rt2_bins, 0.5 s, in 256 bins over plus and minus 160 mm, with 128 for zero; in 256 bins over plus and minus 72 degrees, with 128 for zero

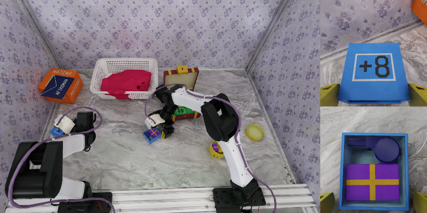R 312 15 24, -29 40 -87, 81 59 0, 80. L 285 429 76, 40 76 -51, 89 -46 0, 67. Camera -122 35 848, 57 -4 -82, -4 -100 2

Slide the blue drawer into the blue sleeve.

0 128 128 128 128 128 128 34 128 128 128 128 128 128 102
